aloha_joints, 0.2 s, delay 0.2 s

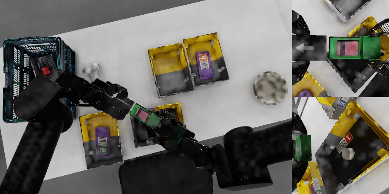R joints -86 -29 139 -114 93 8 45, 373 0 134, 53 44 -72, -71 69 -11, 50. L joints -57 25 -65 -54 -19 -24 -74, 476 104 121, -16 -30 -94, -71 70 -10, 52. Camera 384 24 853, 11 -2 -99, -25 -97 -1
[-0.988, 0.436, -1.142, -0.944, -0.334, -0.416, -1.286, 0.53, -1.507, -0.498, 2.431, -1.983, 1.616, 0.134, 0.782, 0.51]

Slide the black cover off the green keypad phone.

[-0.998, 0.427, -1.142, -0.915, -0.332, -0.436, -1.281, 0.11, -1.507, -0.502, 2.437, -1.988, 1.618, 0.132, 0.787, 0.08]
